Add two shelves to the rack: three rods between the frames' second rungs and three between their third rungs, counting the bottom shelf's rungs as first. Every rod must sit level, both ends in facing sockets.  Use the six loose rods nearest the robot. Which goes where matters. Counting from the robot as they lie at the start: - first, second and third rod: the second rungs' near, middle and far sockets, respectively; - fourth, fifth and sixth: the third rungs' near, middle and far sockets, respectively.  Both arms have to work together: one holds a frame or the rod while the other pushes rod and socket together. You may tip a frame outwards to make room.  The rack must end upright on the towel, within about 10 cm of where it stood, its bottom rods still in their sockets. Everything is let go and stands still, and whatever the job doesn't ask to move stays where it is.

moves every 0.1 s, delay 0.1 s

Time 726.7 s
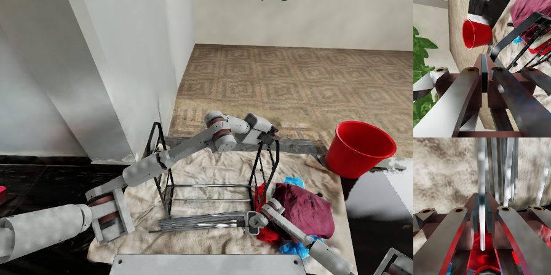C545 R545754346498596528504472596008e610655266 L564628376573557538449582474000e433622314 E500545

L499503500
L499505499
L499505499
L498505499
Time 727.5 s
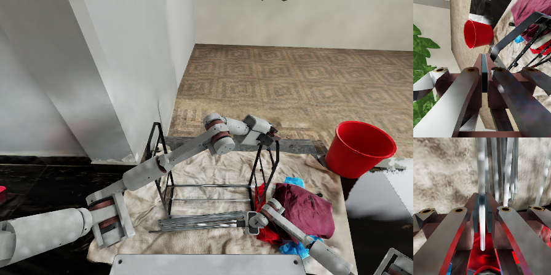C545 R545754346498596528504472596008e610655266 L564629376573556539451583474000e433624312 E500545

L499504500
L499503500
L499504500
L499504500
L499504500
L499504500
L499503500
L499503500
L499504500
L499504500
L499504500
L499504499
L498505499
L498505499
L498505500
L499505500
L499505499
L499505500
L499504500
L499504499
L499505499
L498505500
L498504500
L499504500
L499505500
L499505499
L498505499
L498504500
R496495501500499501493 L499504500
R493491502501499500493 L499505500
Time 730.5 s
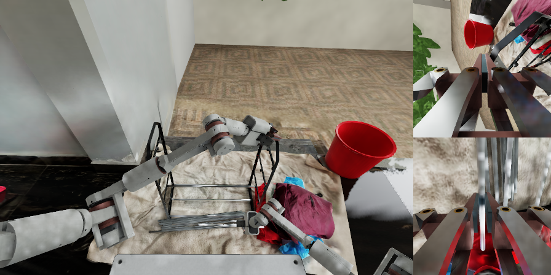C545 R544754346497596528504472596008e610655266 L564629376574555539451583475000e433624312 E500545

R492489503 L499505500
R491488503502500500493 L499504500
R492489503 L498504500
R493490502502499500493 L498504499
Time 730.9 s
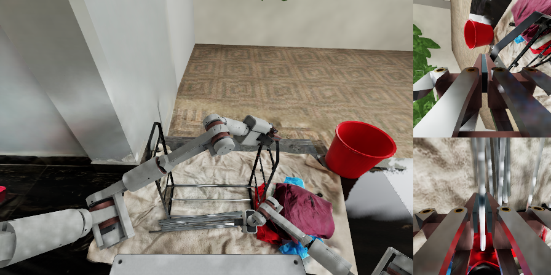C545 R542749347498595530504470595008e609655266 L564629376574555539451583475000e433624312 E500545

R492489502 L499505499
R492488502501500500493 L499505500
R491488503502500500493 L499504500
R492490502 L499504500
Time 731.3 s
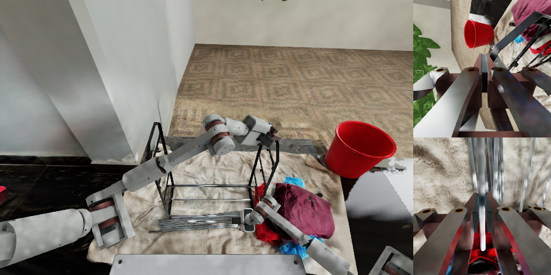C545 R539744348498594533503467594008e608655267 L564629376574555539451583475000e433624312 E500545

R492489502502499499493 L499504499
R492488503 L498505500
R491488503502499500493 L499505500
R492489503 L499504499
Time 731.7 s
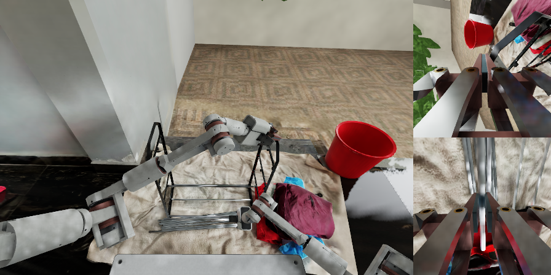C545 R535739349498594535502465594008e606655268 L564629376574555539451583475000e433624312 E500545

R494491502 L498504499
R494490504502500500493 L498505500
R493489506502499500493 L499505500
R493489507502499500493 L499504500
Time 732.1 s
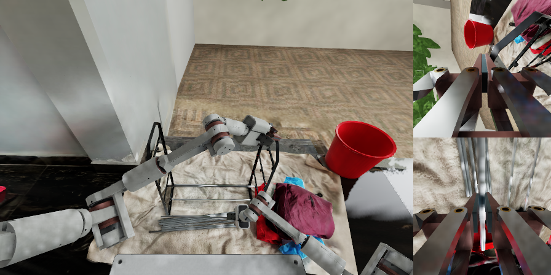C545 R533735350498593537501463593008e605655269 L564629376574555539451583475000e433624312 E500545

R494490506 L499504500
R496491507502498500493 L499505500
R497491510502498500493 L499505499
R497491511502498500493 L498505499
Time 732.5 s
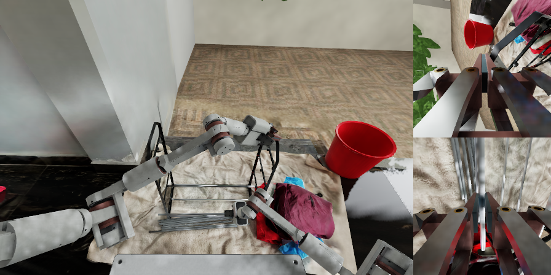C545 R531731354497592540499460592008e604654271 L564629376574555539451583475000e433624312 E500545

R498494507 L498504500
R499494507 L499504500
R498493510501499500493 L499504500
R498492512502498500493 L499504500
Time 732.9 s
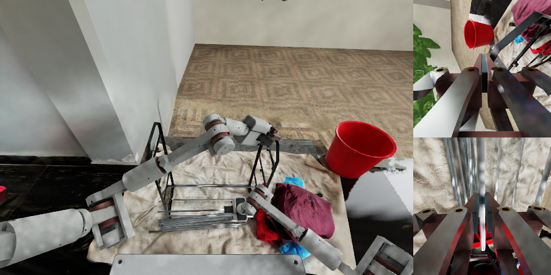C545 R530728357497591541498459591008e604654273 L564629376574555539451583475000e433624312 E500545

R500495507 L499505500
R500498503 L498505500
L498504499
L499504499
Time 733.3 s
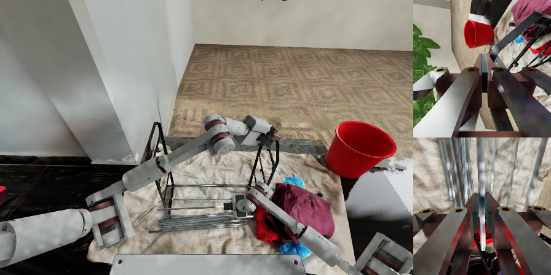C545 R530727359496591542496458591008e605653275 L564629376574555539451583475000e433624312 E500545

L499504500
L499505500
L499505500
L498504500
L498505499
L499505499
L499504500
L499504500
L499504500
L499505500
R502500501 L498505500
R503500501 L498504500
R504500502 L499504500
R503500502 L499505499
R503500501 L499504499
R503500501 L498504500
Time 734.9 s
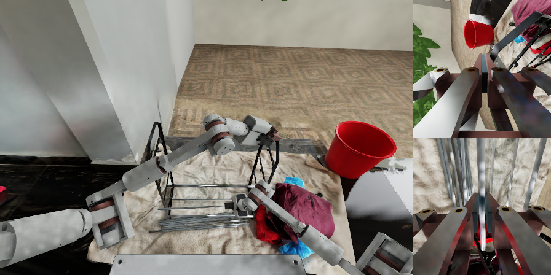C545 R531727360496591542496458591008e605653275 L564629376574555539451583475000e433624312 E500545

R503500502 L498505500
R502500501 L499505500
R503500501 L499504500
R504500502 L499504500
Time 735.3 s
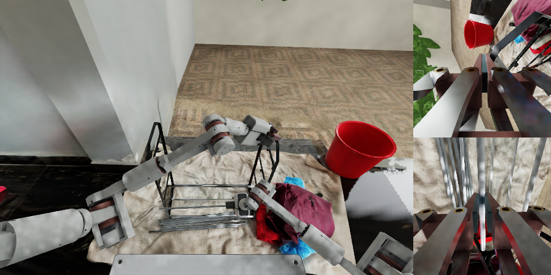C545 R533727360496591542496458591008e606653275 L564629376574555539451583475000e433624312 E500545

R504500502 L498505500
R502500501501501500493 L499505499
L499504499
L499504500
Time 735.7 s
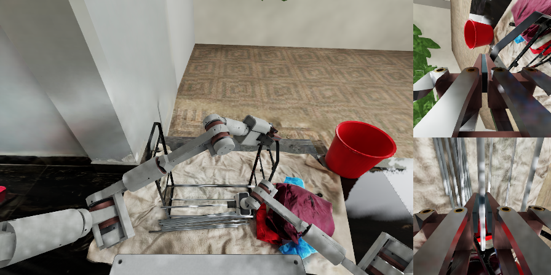C545 R534726361497590543497457590008e607653275 L564629376574555539451583475000e433624312 E500545

L498505500
L498504500
L498504500
L499505499
L499504500
L499504500
L499505499
L498505500
L499504500
L499504500
L498505500
R501500499 L498505499
R502501498 L499504499
R503502498 L499504500
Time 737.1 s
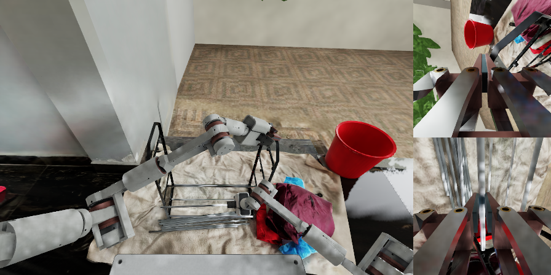C545 R534726361497590543497457590008e607653274 L564629376574555539451583475000e433624312 E500545

R503502498 L499505500
R502501499 L499505500
L498504500
L498504500
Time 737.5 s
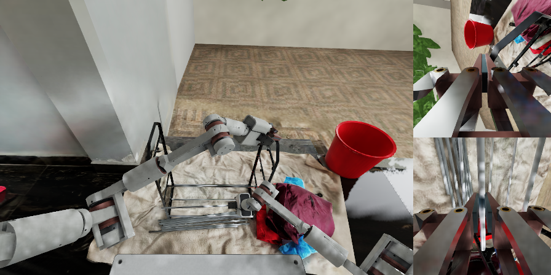C545 R535727360497590543497457590008e608653274 L564629376574555539451583475000e433624312 E500545

L499505500
L499504500
L498504500
L498505499
L499505500
L499504500
L499504499
L499505499
L499505500
L498504500
L498504500
R501500500 L499505500
R501499501 L499504500
R501499501 L498504499
L498504499
L499505500
L499505500
L499504500
L499504499
L499505499
L499505500
L499504500
L498504500
L498505500
L499504499
L499504499
L499505500
R501500501 L499505500
R502500501 L499504500
R502500501 L499504500
R502500501 L498505500
L498505499
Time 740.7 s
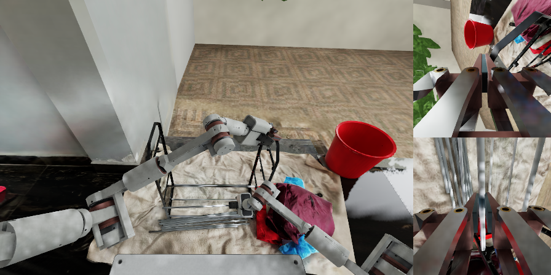C545 R536727360497590542497457590008e609653274 L564629376574555539451583475000e433624312 E500545

L499504499
L499504500
L499505500
L499504500
L498504500
L498504500
L499504499
L499505499
L499505500
L499504500
L499504500
L498505500
L498505499
L499504499
R501500500 L499504500
R502500500 L499505500
R502500500 L499505500
R502500500 L498504500
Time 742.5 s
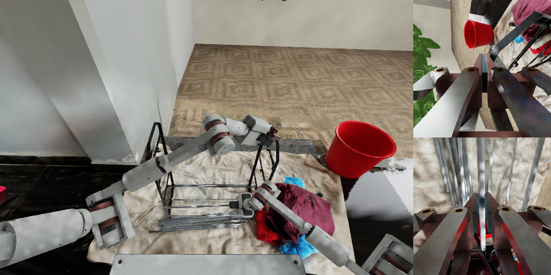C545 R536727360497591542497458590008e609653274 L564629376574555539451583475000e433624312 E500545

L499504499
L499505500
L499504500
L498504500
L498505500
L499505500
L499504499
L498505499
L499505500
L499504500
L499504500
L499505499
L498505500
R501500500 L498504500
R502500500 L499504500
R503501500 L499504499
R503501500 L498505499
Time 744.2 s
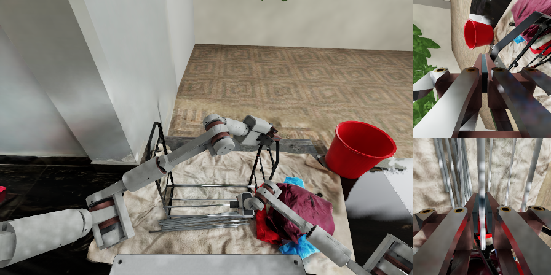C545 R536726361496590543497457590008e610653274 L564629376574555539451583475000e433624312 E500545

R502500500 L499504500
L499504500
L499505500
L499505500
L498504500
L498504499
L499505499
L499505500
L499505500
L499504500
L499504499
L498504499
L498505500
L499505500
L499504499
L498504500
R500501500 L499505500
L499505500
R500501500 L499504499
L499504499
L498505500
L499505500
L499504500
L499504499
L498505499
L498504500
L499505500
L499504499
L499504500
L499505500
L499504499
L498505499
R501500499 L498505500
R502501499 L499504500
L499504500
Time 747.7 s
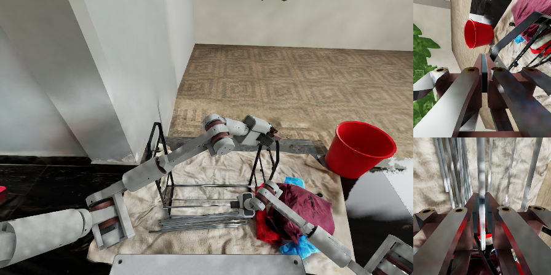C545 R537726361496590543497457590008e610653273 L564629376574555539451583474000e433624312 E500545

R502500500 L499505499
L499505499
L499505500
L499504500
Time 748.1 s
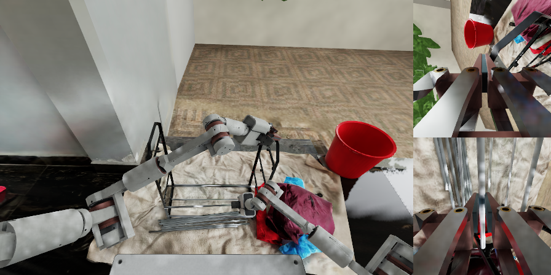C545 R538726361496590543497457590008e611653273 L564629376574555539451583474000e433624312 E500545

L499504499
L498505499
L498505500
L499505500
L499504499
L499504500
L499505500
L499504499
L498504499
L498505500
L499505500
L499504500
L499504499
R501500500 L499505499
R502500500 L499505500
R503500500 L499504500
L499505499
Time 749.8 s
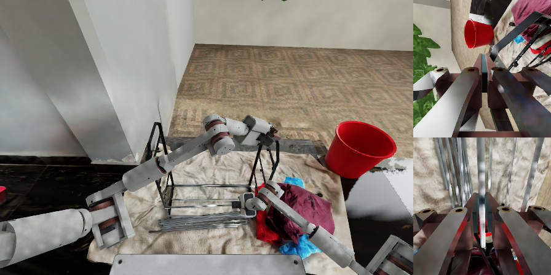C545 R539727361497590543497457590008e611653273 L564629376574555539451583474000e433624312 E500545

L499505499
L498504500
L498504500
L499504499
L499505499
L499505500
L499504500
L499504499
L498505499
L498505500
L499504500
L499504499
L500501500
L502498502
L503495502
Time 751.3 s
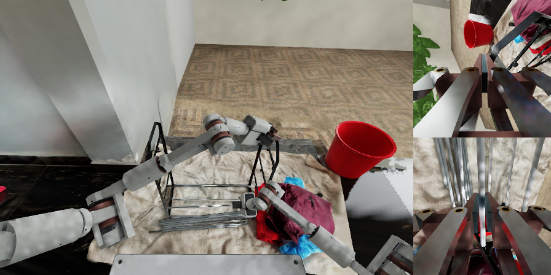C545 R539727361497590543497457590008e611653273 L564629376573556539450583474000e434623312 E500545

L503494502
L501491501
L500487500
L500485500
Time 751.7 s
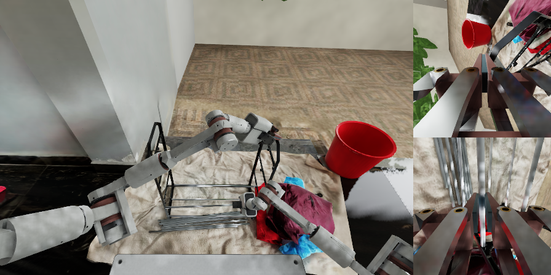C545 R539727361497590543497457590008e611653273 L564628377572558538448581473000e435621313 E500545

L500488500
L495491499500500500528
L490492498500500500528
L489492497500500500523e488498506
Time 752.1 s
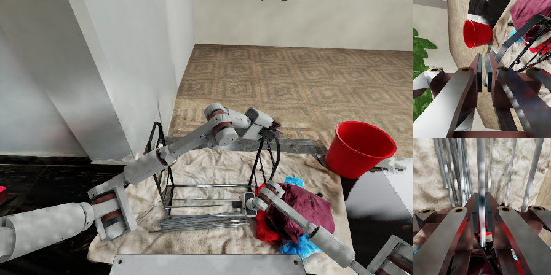C545 R539727361497590543497457590008e611653273 L562623376572558538448581474023e434620315 E500545

L489492497500500500506e487498506
L489492498
L494496499
hold
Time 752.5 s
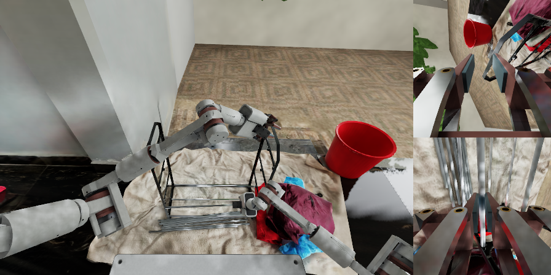C545 R539727361497590543497457590008e611653273 L558620375572558538448581474028e431619316 E500545

hold
hold
L495508501499498500500e497505498
L481529505494493502500e492513492
L462557508488486504500e485524485
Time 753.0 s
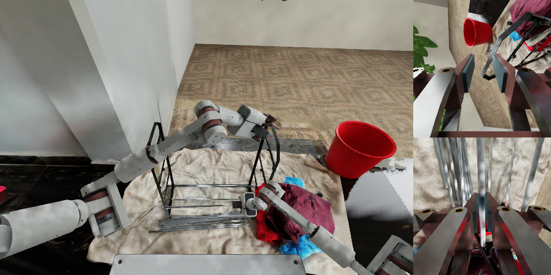C545 R539727361497590543497457590008e611653273 L555625376570560539449580468028e428623314 E500545

L445580507484480506500e478533477
L430598501482475508500e474539469
L418607491481471509500e470542461
L410610479481470510500e468541456
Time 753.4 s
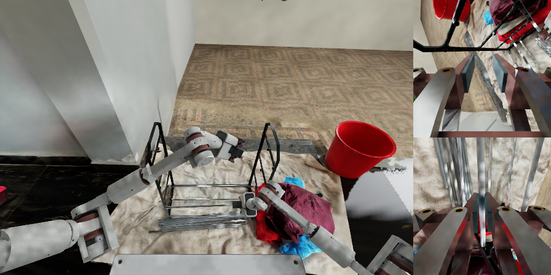C545 R539727361497590543497457590008e611653273 L526663378546577543461562432028e418636303 E500545

L406606468482470510500e467537453
L407595460485470511500e468532452
L414580456488473511500e472526454
L428562457491478510500e477520460
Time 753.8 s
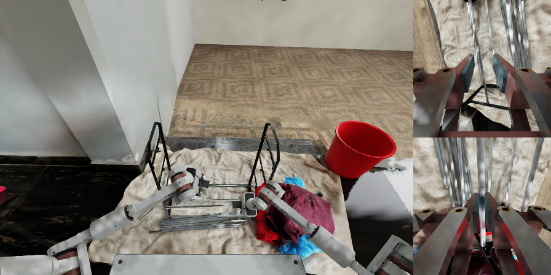C545 R539727361497590543497457590008e611653273 L487703363514591538489540409028e406649285 E500545

L445544464494483508500e482513469
L469525477497490504500e489507481
L489509491499497502500e496503492
L498502498
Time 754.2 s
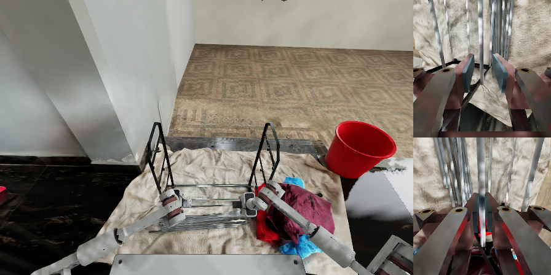C545 R539727361497590543497457590008e611653273 L471715353501594534502534406028e400654275 E500545

hold
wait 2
L500504503
L500508505
L500509504e511505489
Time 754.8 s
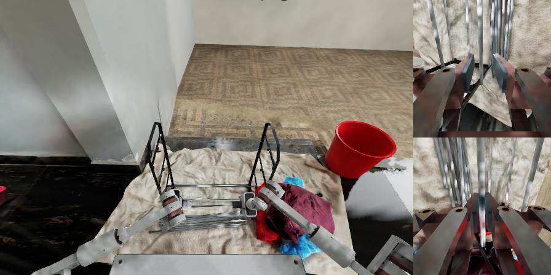C545 R539727361497590543497457590008e611653273 L471717354501594535502535406028e401654274 E500545

L500508503e514506485
L502509501
L501507503
L500506503
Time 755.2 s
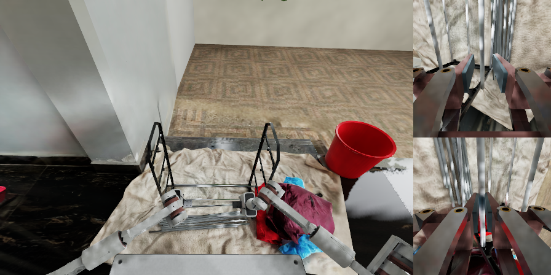C545 R539727361497590543497457590008e611653273 L471720355501594535502535406028e405656271 E500545

L500505503e509503492
L500505503500499499500e510503490
L501506500
L500504501
